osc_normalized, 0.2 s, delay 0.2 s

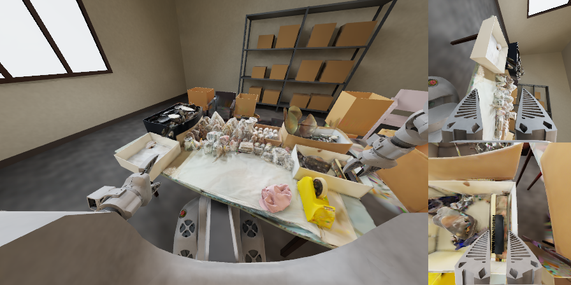R 183 -694 90, 23 -10 -97, -41 -91 0, 48. L 108 266 198, 92 1 -39, 39 -2 92, 119. Base. Camera -234 23 587, 81 0 -58, 0 -100 -1

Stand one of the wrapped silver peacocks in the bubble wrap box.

[-0.015, 0.005, 0.076, 0.000, 0.000, 0.000, 0.17, 0.000, 0.000, 0.000, 0.000, 0.000, 0.000, -0.98, 0.000, 0.000, 0.000]
